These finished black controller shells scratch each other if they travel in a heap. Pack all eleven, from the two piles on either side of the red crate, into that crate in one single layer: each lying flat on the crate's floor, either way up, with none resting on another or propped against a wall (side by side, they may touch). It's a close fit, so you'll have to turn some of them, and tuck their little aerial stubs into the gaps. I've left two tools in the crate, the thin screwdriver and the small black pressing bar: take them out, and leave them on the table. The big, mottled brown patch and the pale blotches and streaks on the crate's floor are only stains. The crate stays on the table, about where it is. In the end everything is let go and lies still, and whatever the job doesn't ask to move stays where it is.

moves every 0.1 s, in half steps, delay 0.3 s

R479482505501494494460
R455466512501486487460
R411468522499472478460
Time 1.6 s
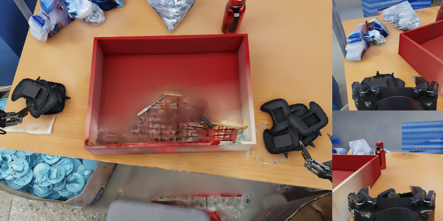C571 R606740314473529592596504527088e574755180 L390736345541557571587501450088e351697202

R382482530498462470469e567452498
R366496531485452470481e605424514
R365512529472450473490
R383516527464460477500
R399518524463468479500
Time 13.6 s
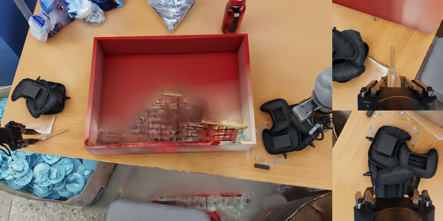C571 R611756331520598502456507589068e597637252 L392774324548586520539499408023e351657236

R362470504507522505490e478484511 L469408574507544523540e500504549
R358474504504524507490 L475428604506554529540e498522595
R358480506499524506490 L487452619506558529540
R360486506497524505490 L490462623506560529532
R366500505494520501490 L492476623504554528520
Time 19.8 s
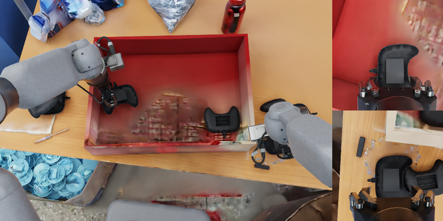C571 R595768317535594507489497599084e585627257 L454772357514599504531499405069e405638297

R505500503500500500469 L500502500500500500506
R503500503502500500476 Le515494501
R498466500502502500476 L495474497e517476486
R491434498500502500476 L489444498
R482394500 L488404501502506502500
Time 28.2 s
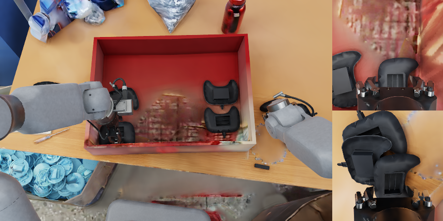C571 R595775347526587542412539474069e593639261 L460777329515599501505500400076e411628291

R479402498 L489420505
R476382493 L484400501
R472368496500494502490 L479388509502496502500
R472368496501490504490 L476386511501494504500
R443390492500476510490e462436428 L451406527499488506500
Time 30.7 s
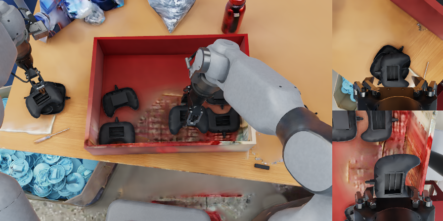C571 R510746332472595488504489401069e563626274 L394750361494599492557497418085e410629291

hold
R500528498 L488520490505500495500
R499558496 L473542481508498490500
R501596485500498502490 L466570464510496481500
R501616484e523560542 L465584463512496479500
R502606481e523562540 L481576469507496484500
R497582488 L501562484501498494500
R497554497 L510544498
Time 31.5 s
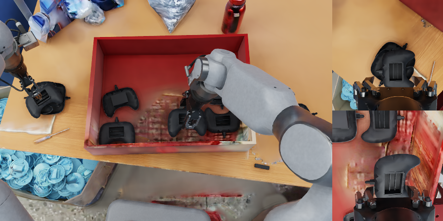C571 R510759332472595490505491401069e564631278 L389759359502600499557498418085e401630289

R500538500 L508536498
R500520502502500500514e514522507 L504520499500500500460
R500508502502500500508e519518502 L502510500500500500460
R498500498500500500506 L504502501502500498470
L504502501502500498477
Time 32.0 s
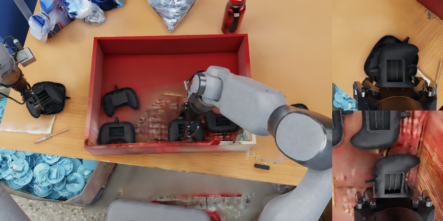C571 R510775331471595489505490401069e566641285 L387772356506600500558497418080e394635290

R508470500 L504468501502502498477
R517438504500502500500 L505432503502504500477
R545406511505518497500 L536402513503518497490
R569394505509532494500 L569392518505528495490e512454463
R596404500511542494500 L606408524506536490490e517466474
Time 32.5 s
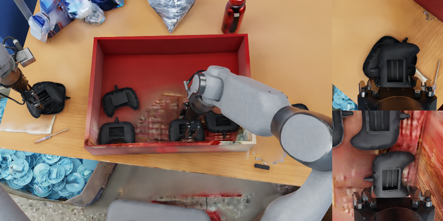C571 R511772331472595489505490401076e570641282 L388769356507600501557496418068e394634289

R612422496512546491500 L627428530506540489490
R625442491512552489509 L639450529504546491490
R625450491514554489509 L638460531504548491490
R631462490514556491507 L640472531502548491490e529512530
R631468490514556491500e515468409 L640478531502548491490e529522539
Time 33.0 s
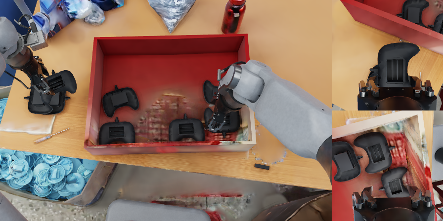C571 R533750333477597506471499404077e581628261 L409748360514599501532497405068e400626284

R635476489514556489500e494464424 L648484533503550487490
R640480492515556486500 L647488534502548489490
R641492492514554489500 L642496532500544492490
R637500491512552491500e493486469 L643500534502544491490
R630512496510546492500e479480496 L636508534503538493490e557560555
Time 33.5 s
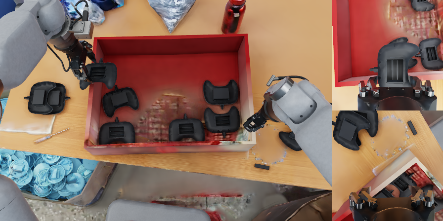C571 R567740332496596527429516432084e588621239 L444741368522597495489498401068e410630292

R631522502508540490500 L632514533501532494490e557568553
R595536506507530494500 L607520524500522492490
R559544508505520497500e489504541 L576526518501516496490
R524530505502510498500e479494535 L531516512502506500490
R514510499 L511506506
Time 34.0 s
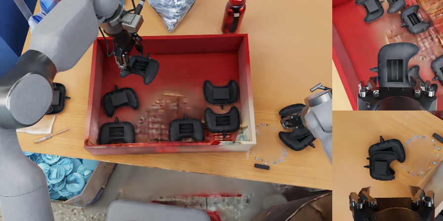C571 R599743332516592535410528468084e589620234 L478743375525596488457500410068e425642305

Le492506502
Le492506502
hold
hold
hold
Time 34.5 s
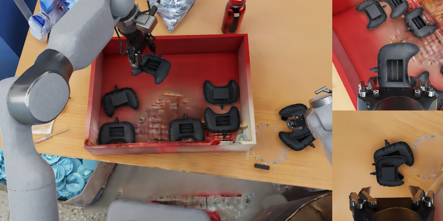C571 R604748332520592535408529474084e588620239 L484746377525596488452501412068e430647308

hold
R512522497494500499500 L496534501503496505490
R523544495487502497500 L496568501506492511490
R532570495480504494500e474518586 L493606495510486518490
R533580499478504494500e465526604 L495624495511484522490e510534516
R527570502485502497500 L495606489505492515490e494548522
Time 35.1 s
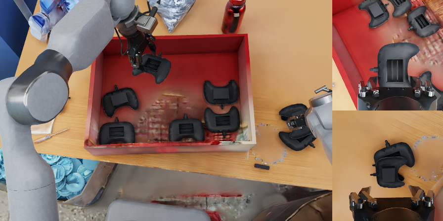C571 R606751332520592532408529474084e588622242 L484749378524597491455502411068e430647308

R522554506 L510580488
R510538510 L504552499
R508532507e490514531 L500540502
R505518505500500500460e485504524 L501522504502500500514e481528508
R506506499500500498460 L503508503502500500508e477522507
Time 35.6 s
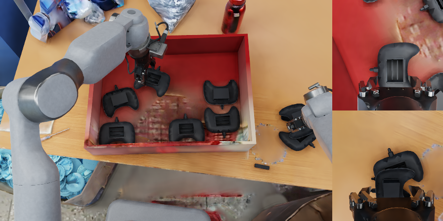C571 R612766333523595521408529472084e584627258 L483773377513599498462503408068e431655312

R504502499500500500469 L506502499500500498506
R502502498500500500476 L503500497
R498476498500500500476 L498470500
R494450499500500500476 L494440501
R485412507502494502490 L485398507509506502500
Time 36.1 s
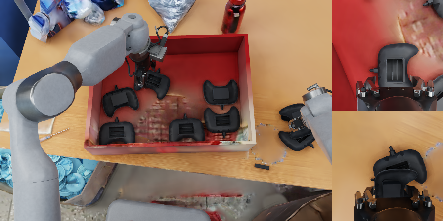C571 R612769334524595521408529472069e582628261 L483777377513599498462503408076e429658313

R479392507503488503490e459440452 L479376505515512505500e455428465
R454396516506478507490e458444450 L447384493532524514500e428408442
R429412522508466510490 L424402482543534517500
R403440523507458513490 L401430460544542521500
R389454528507454515490 L388446457544544523500
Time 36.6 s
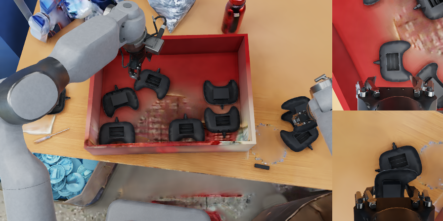C571 R608751335520595524410527467069e578620254 L478758379509599506456509411076e422647307

R381470528505450515490 L379466453538544524509
R381476528503448514490 L377476451534546525509
R381486528499446513490 L375488452522546524506
R384490531496444511490 L376494449511546524500e393504405
R384496533492442508490 L374496458502544520500e392522407
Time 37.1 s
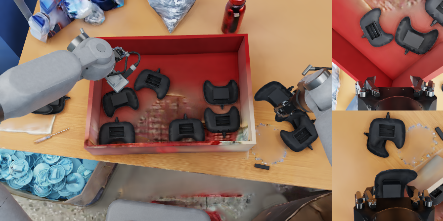C571 R583738342497594533427520435069e574614247 L451741374499590544423528442081e399628284

R385498535491442506490 L378502459495542513500
R385502537491444504490 L373506464488536509500
R387506535488446503490 L370510465481532506500
R385512535490446500490 L365514472476526501500
R388514539492448500490e463552582 L366518476471520496500
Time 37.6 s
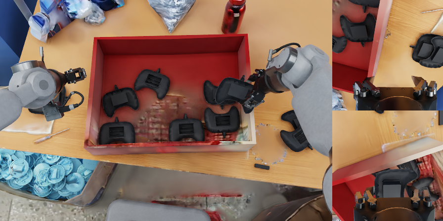C571 R553737349475595519467510406069e570619259 L420741363504588547403514481084e376629263

R395518535494454499490e469556574 L373532481472514494500
R401520534496460499490 L380542485474510493500
R425524524498472498490 L404554482478506501500e590450585
R449528519500480498490e488540537 L426558488482502502500e552492577
R483518508500492500490e508528519 L464538496490502502500
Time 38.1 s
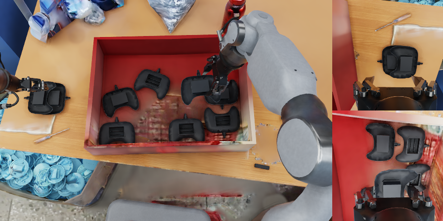C571 R525741356471596498512501401069e560629278 L393747355516596524401516502084e369633257

R490504502 L486512501
R502496502 L497498505
L499496506
L499496504
L501498504
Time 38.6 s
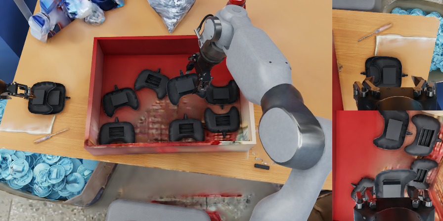C571 R516745359472596494523501403069e556636285 L381756353516598514401516502084e380629269

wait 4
R500534500 L505522505
R500566502498498498490 L512544510
R501604496494498499490 L516570509500500502500e532510554
R498618500e517576539 L516580509e540514563
R502600500e525568529 L510572498
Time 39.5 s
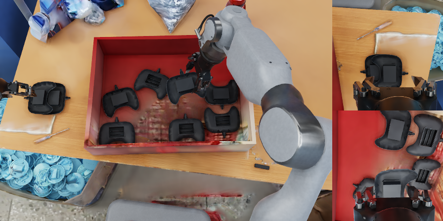C571 R516748360472596495523501403069e557637286 L382758354516598515401516503084e380630271

R496572499 L507558496
R495546503 L505540505
R498538502 L503532503e525508529
R498522500500498500514e516528507 L500518500502500500460e530500524
R500510502500498498508e523524501 L495508497500500502460
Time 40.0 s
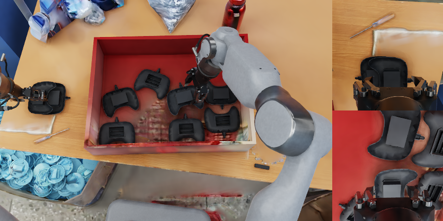C571 R517771359472596492523499403069e559651293 L385773357515598515401515503084e386634282

R496500501500500500506 L497504495498498500470
R494500501 L501504494498500500477
R507470503 L499482494498500500477
R517440504 L499460494498500500477
R530400508500514502500 L511430506512492499490
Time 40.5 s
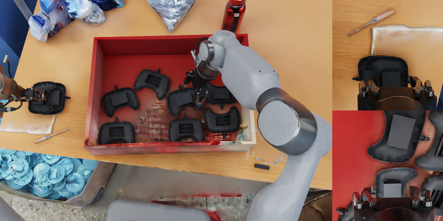C571 R516775359473596492524499403076e562654293 L386776358515598516401515503068e389634285

R536382504500528502500 L525412513525482501490e530428442
R557396488498548502500 L552414513531474501490e541424436
R568420467497562503500 L567424514531470501490
R582452452496568501500 L585440514530466498490
R575466449496568501500 L592446519530462496490
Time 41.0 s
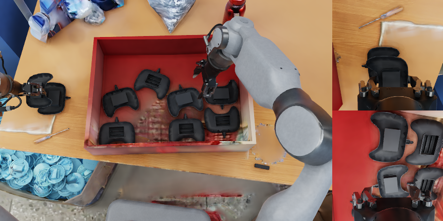C571 R523755360471596496509499400076e568645285 L389762361512595529401514496068e393625277

R571480448497566503500 L596458518523460491490
R571486450497566503500 L594464518518458490490
R569490448495568503509 L591470521512456487490
R565492451497568503509e530474422 L592474519505458485490e520502518
R565496453496566501507e513466428 L589478524499458484490e516510527
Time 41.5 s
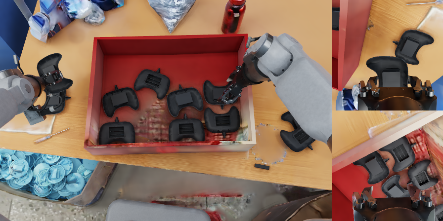C571 R544744351471595513449496414076e586634264 L407747367499584554409522465068e402614268

R569498450496566499500 L590478529494458481490
R569502452497568503500 L589478534489456480490
R565504451497568503500e482460447 L587480534485456479490
R567506453496566501500e455442461 L588484536481458478490
R574504453496566499500 L584486537481458478490e520540563
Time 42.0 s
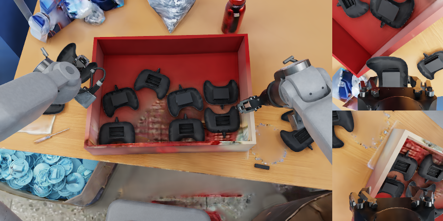C571 R562742341482595526408493462084e593628245 L428741372488585551435532431068e409615274

R577510450494568501500 L584490539478458476490e519550568
R575510451496568501500 L590496536476458475490
R579512448496568501500 L580506538477464478490
R582516445496568501500 L575514535479470480490
R587522446496564501500 L549526526484476485490e517558551
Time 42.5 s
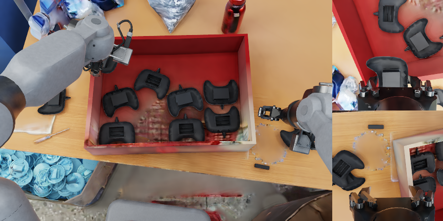C571 R580743330497595530404489525084e588619235 L449739377490596528474524407068e417623288

R587524446496562501500 L531530518489482488490e505550540
R571528458496548501500 L516520507492492493490
R553532472496534501500 L503506503
R526520488498516500500 L501498504
R509508496e512508497
